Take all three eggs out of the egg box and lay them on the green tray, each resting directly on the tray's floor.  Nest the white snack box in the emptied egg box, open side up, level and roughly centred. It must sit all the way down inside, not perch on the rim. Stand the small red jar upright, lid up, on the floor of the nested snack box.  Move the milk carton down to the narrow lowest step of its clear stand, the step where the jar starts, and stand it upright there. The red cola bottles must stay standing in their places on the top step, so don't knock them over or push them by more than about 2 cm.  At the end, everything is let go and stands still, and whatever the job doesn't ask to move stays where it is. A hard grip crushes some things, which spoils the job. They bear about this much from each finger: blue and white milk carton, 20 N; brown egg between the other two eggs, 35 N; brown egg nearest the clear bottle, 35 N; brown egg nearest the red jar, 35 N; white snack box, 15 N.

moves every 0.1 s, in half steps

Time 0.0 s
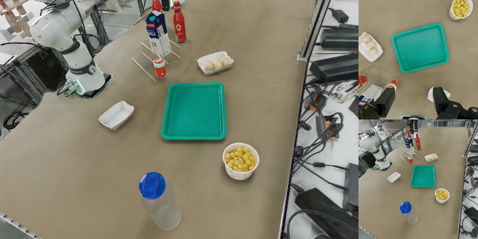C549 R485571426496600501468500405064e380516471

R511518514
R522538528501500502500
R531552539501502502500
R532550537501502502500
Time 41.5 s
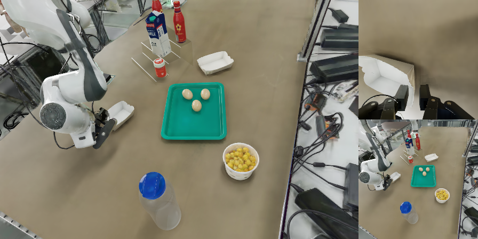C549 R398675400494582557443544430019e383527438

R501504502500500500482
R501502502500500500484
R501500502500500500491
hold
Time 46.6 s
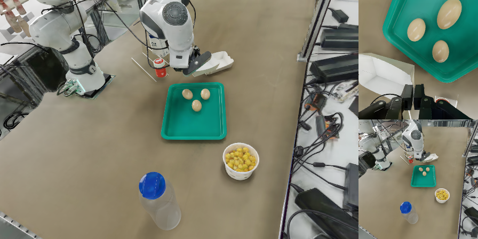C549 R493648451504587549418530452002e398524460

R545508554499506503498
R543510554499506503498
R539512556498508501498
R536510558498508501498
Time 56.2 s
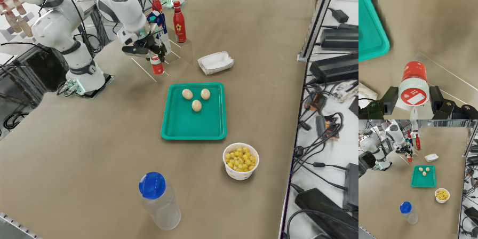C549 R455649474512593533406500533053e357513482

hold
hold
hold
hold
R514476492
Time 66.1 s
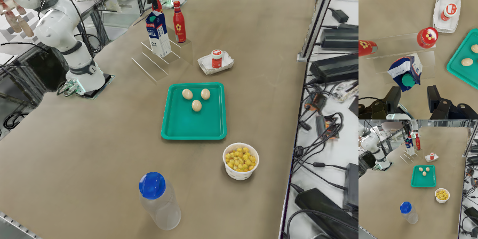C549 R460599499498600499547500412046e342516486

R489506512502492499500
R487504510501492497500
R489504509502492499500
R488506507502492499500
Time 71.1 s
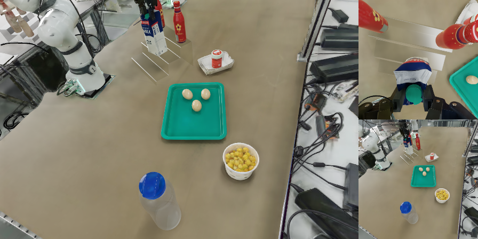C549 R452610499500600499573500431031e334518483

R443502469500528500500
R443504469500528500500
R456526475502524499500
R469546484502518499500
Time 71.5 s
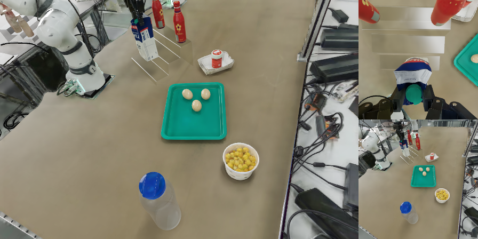C549 R441613492500600499559499419031e323523485

R490560495500510500500
R501554502
R504542507
R504534502
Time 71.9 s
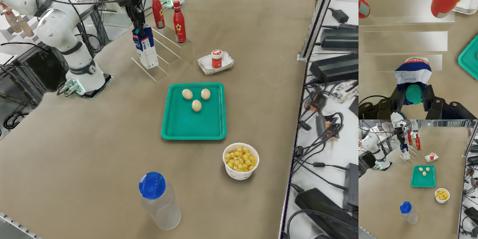C549 R440623492500600499557499418031e324523485

R501528502
R502524503
R502520503
R502516503
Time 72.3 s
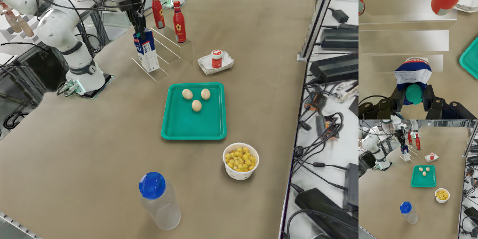C549 R440628492500600499556499417031e326522485

R500516504
R500518504
R502512503
R502510503
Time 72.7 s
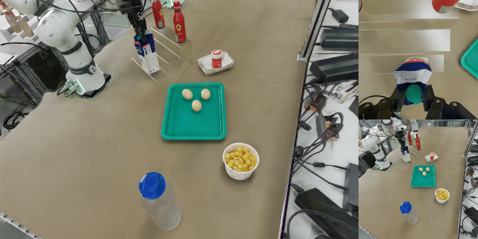C549 R440630492500600499556499417031e327522485

R503508505
R500508504
R500504504
hold
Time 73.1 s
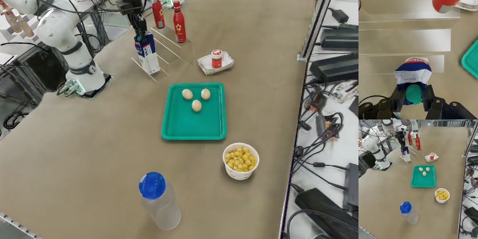C549 R440631492500600499556499417031e327521485

R500500504
hold
hold
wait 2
R500500500502500499521
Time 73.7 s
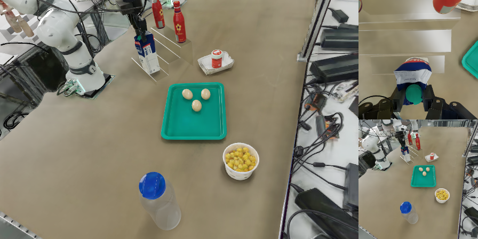C549 R440631492500600499556499417032e327521485

R500498500502500499521
R500496500500500500519
R500494500500500500512
R499468498501500502506
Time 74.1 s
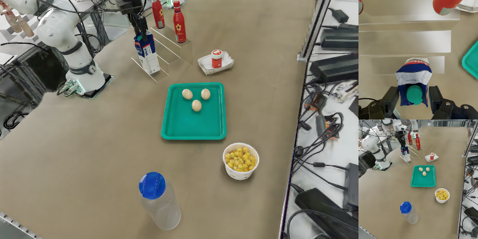C549 R441630493500600500556500417052e326522485

R499444498
R498416497498500501513
R498408497498498501513
R498444497498500501512
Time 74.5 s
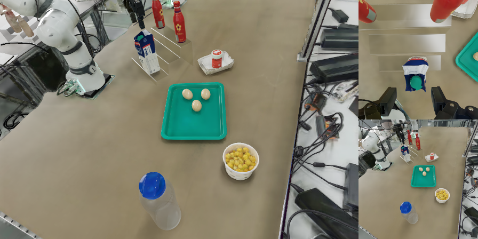C549 R441614493501600500557499418062e322524485

R500482496501500502505
R500510493
R502504496
hold
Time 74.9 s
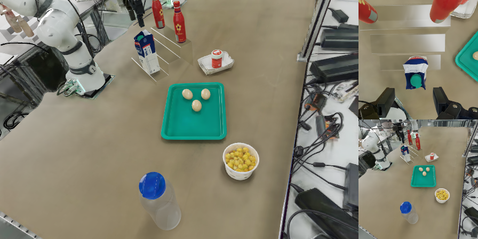C549 R440614493500600500557500418065e322524485

hold
hold
hold
hold
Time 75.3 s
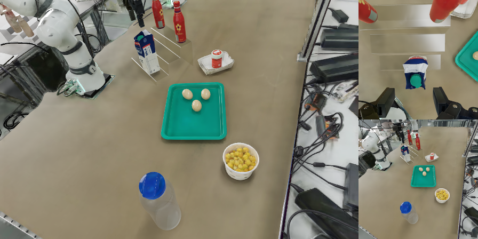C549 R440614492500600500557500418065e322524485

hold
hold
hold
hold
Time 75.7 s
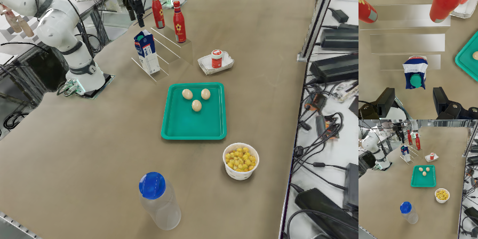C549 R440614492500600500557500418065e322524485

hold
hold
hold
hold
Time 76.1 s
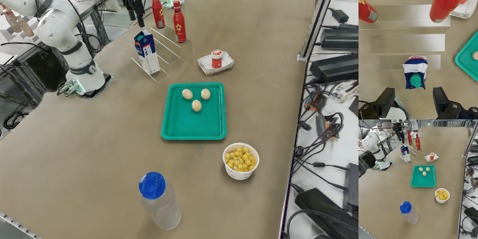C549 R440614492500600500557500418065e322524485

done
